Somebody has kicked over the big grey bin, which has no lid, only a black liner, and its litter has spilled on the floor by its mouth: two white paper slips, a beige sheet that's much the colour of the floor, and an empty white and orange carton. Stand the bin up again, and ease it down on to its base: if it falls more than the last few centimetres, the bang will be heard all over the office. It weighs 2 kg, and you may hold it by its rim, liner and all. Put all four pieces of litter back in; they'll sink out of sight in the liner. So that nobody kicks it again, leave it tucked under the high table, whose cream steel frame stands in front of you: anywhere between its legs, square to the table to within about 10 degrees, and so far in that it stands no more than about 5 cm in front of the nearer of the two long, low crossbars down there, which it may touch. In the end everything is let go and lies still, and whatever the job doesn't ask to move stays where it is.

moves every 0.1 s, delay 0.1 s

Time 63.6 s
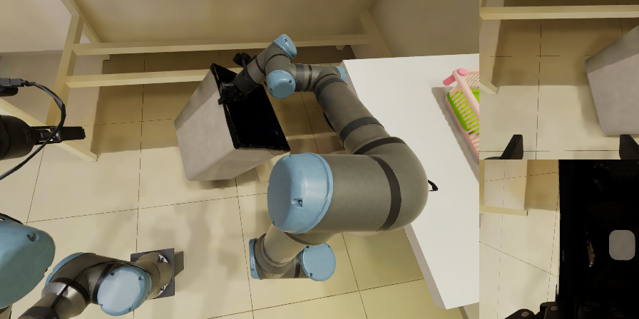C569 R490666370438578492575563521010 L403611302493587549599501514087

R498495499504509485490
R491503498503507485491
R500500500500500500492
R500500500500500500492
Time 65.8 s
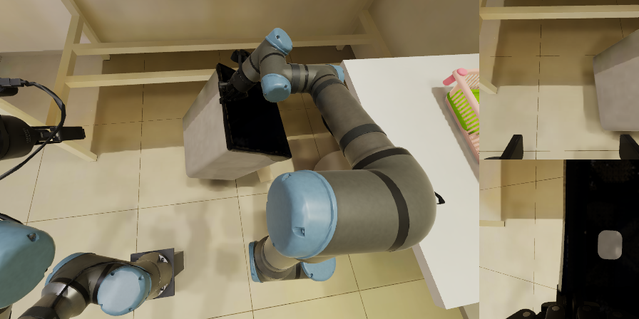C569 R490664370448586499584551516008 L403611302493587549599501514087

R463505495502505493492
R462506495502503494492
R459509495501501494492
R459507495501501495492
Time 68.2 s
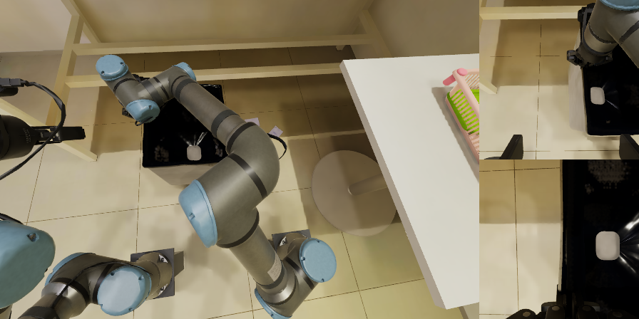C569 R411689359494599510599505513008 L403611302493587549599501514087

R478514496501499494492
R483511497501499496492
R491506498
R497503499
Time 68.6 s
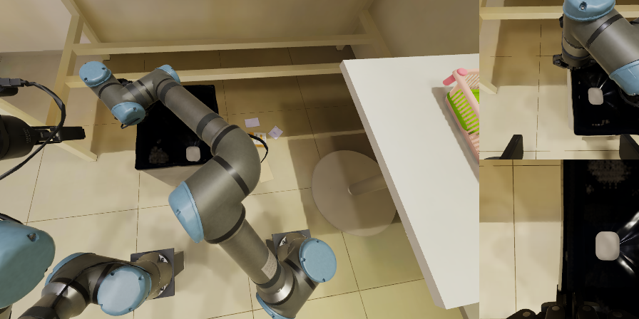C569 R403694358499599511599499514008 L403611302493587549599501514087

hold
hold
R498502500500500499514
R495504499
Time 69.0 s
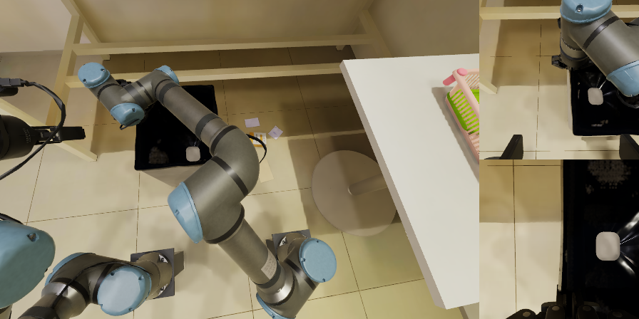C569 R402694358500599511599499514008 L403611302493587549599501514087

R493506499500500499514
R494509498
R494508498497501499518
R494506498494501499518
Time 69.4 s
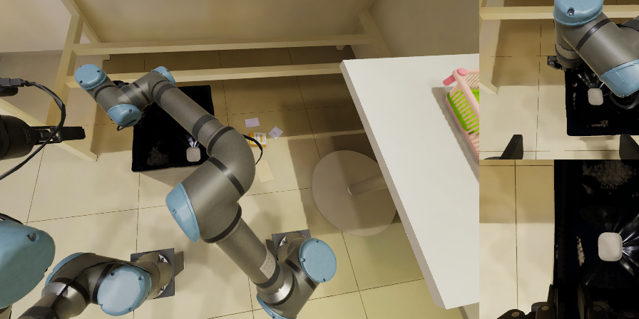C569 R400695357500599511599498514023 L403611302493587549599501514087

R495501498489500499525
R498498499487500498512
R500489499488500498507
R501482499490500498500
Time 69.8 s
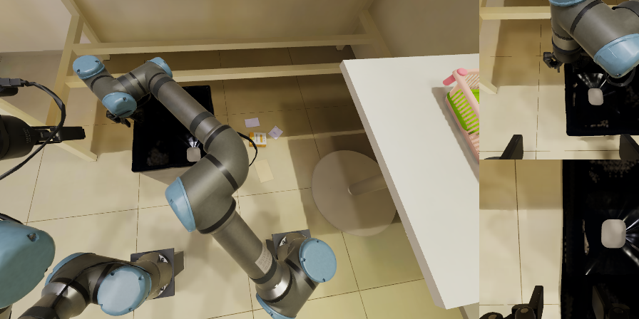C569 R398694357502600498599499514049 L403611302493587549599501514087

R518474498492499499500
R535472497492499499500
R561479495495499500500
R571484496
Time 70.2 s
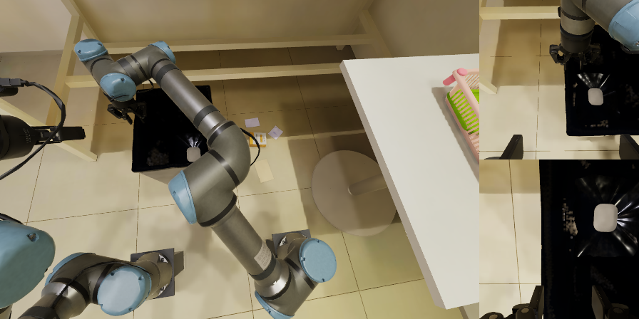C569 R406686356503599488599499515048 L403611302493587549599501514087

R581492494501498501500
R579491495
R580492495501498501500
R580493495501499501500
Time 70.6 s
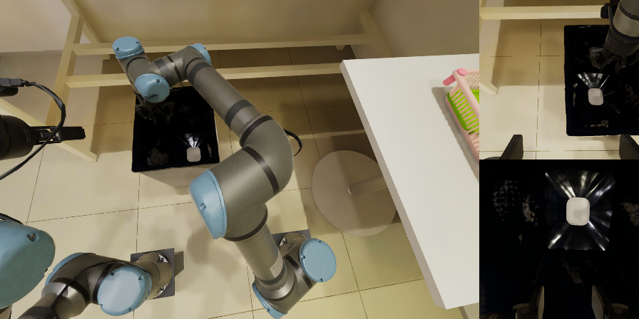C569 R434682354502599488599500517048 L403611302493587549599501514087

R580493495501498502500
R580494494
R579498495501498501500
R579503494501498501500
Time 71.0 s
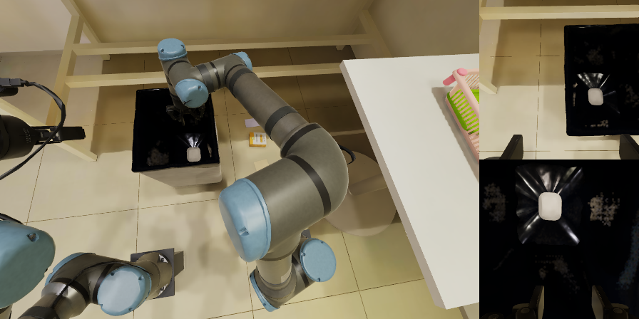C569 R463680353501599490598501518048 L403611302493587549599501514087

R579511494
R578518494501498501500
R573529493
R570537493501498500500
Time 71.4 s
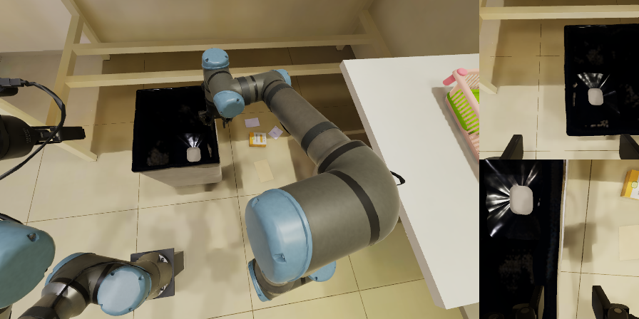C569 R491685352500600491598502521048 L403611302493587549599501514087

R562548493500498500500
R558554493
R548562493500498500500
R543568492
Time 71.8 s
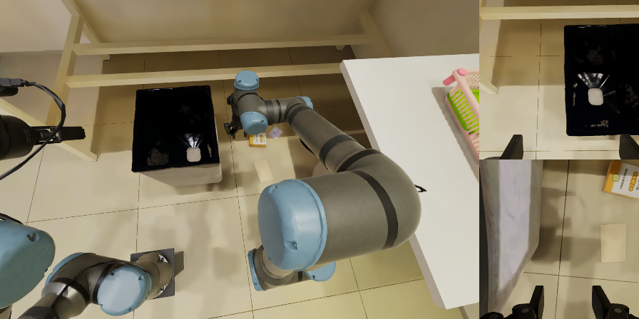C569 R514702350500600492597502523048 L403611302493587549599501514087

R535573493499498499500
R532574492
R529576493498498499500
R528576492
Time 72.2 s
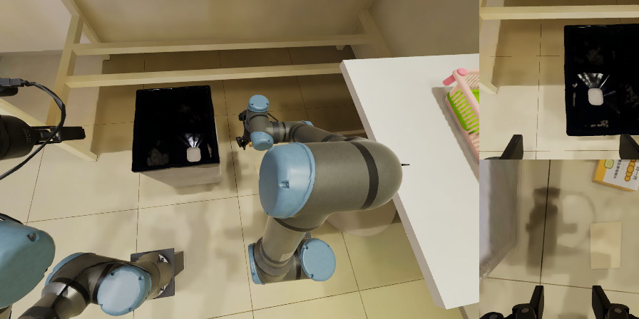C569 R527728348501600492597501525048 L403611302493587549599501514087

R527576493499498499500
R527576492499498499500
R527576492
R527576492499498500500
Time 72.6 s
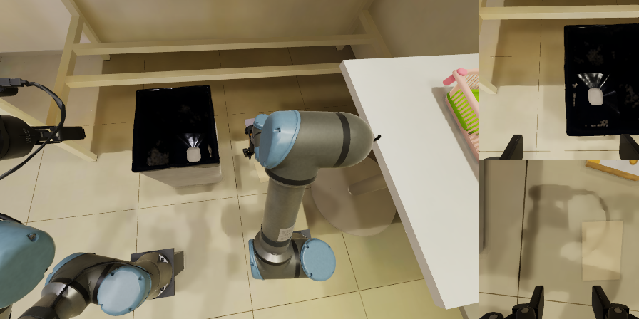C569 R537755346502600491596501527048 L403611302493587549599501514087

R525570492
R523564493499498499500
R517547495
R512534496
